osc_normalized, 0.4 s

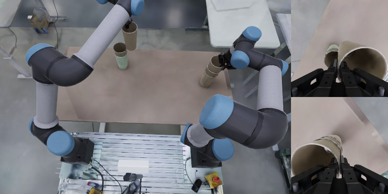R 470 -468 247, 5 6 -100, -67 -74 -7, 4. L 648 112 376, -7 -3 -100, -86 -50 7, 5. Camera -161 -7 1132, 43 0 -90, 3 -100 2

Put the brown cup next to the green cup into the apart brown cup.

[0.003, 0.004, -0.010, 0.000, 0.000, 0.000, 1.00, 0.029, 0.200, -0.019, 0.000, 0.000, 0.000, 1.00]
